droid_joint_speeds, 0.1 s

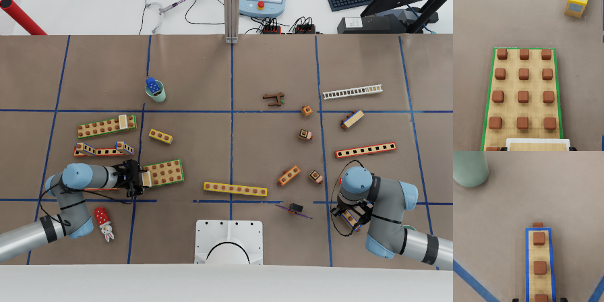R joints 19 -103 124 -86 114 -147, 170 -445 37, -27 -21 -94, -60 80 0, 45. L joints -26 -81 -106 -152 -107 -1, 285 342 44, 8 -41 -91, -98 -20 1, 63. Camera 143 -10 1103, 24 2 -97, 1 -100 -2

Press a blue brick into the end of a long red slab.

[-0.03, 0.00, -0.04, 0.05, -0.01, 0.03, 0.48, 0.00, 0.00, 0.00, 0.00, 0.00, 0.00, 0.74]
